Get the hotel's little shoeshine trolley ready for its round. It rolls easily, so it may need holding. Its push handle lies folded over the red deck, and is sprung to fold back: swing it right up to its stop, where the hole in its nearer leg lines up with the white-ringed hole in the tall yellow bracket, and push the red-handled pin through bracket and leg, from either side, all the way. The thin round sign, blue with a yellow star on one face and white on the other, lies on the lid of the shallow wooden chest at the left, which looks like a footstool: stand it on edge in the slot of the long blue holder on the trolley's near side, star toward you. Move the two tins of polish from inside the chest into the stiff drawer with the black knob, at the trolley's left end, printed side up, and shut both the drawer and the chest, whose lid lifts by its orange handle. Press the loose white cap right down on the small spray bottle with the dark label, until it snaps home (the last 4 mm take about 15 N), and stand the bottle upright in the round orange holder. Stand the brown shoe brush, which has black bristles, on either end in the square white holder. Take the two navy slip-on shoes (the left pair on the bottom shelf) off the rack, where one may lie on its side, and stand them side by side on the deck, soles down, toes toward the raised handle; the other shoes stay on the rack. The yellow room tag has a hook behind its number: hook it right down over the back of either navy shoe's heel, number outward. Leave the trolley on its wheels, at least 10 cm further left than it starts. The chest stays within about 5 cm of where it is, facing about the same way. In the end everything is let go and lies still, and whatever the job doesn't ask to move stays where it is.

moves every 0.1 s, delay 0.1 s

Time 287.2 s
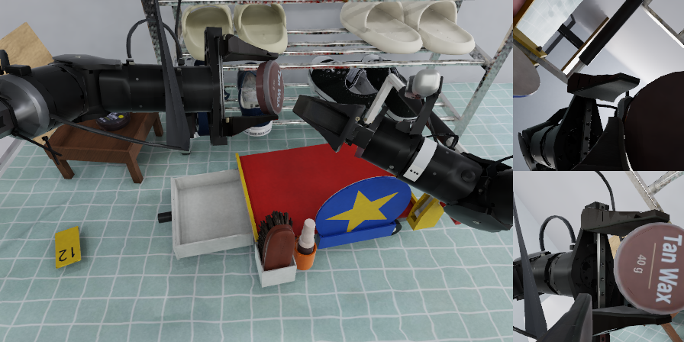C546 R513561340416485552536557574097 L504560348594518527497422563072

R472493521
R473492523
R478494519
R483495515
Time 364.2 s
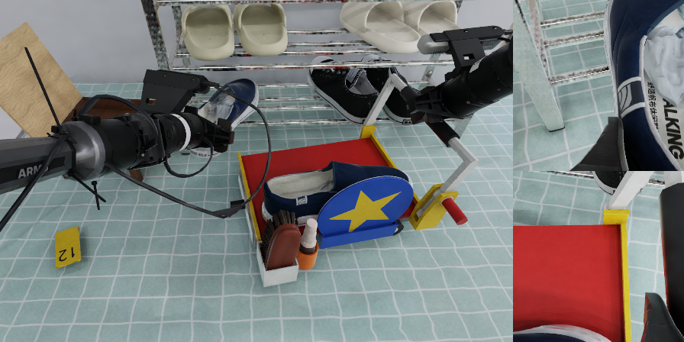C546 R569585365489582556598499520026 L476595367530555578593503462072

L512470468515519498490
L513469475515515499490
L515471488512508503490
L517473497510504507490
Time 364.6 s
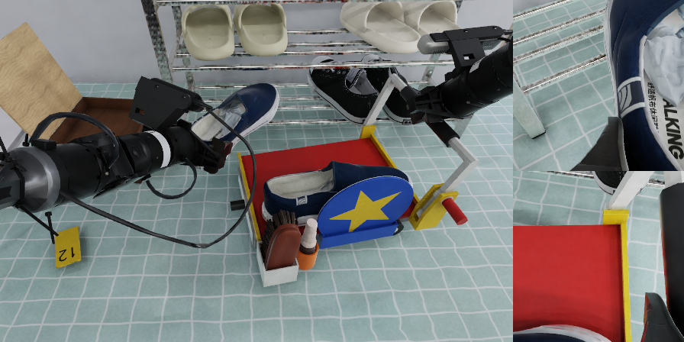C546 R569585365489582556598499520026 L478592360539550578586510450072

L519476501506502509490
L519476505503501510490
L520475507502500507490
L515478506501503503490
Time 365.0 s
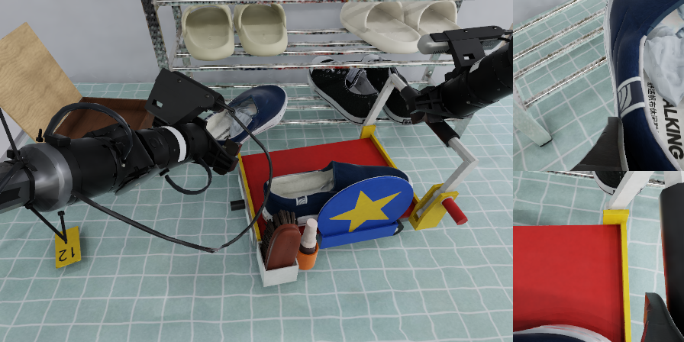C546 R569585365489582556598499520026 L483590360531555578584523450072

L516481506498505503490
L517482506495507502490
L522480507493510502490
L526478507494514499490
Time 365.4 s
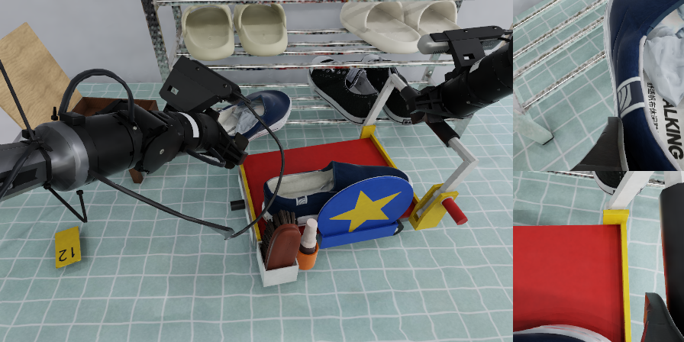C546 R569585365489582556598499520026 L487590360531565570579524443072

L523477508495514497490
L520477510497515494490
L517478511497516492490
L517478511499517490490
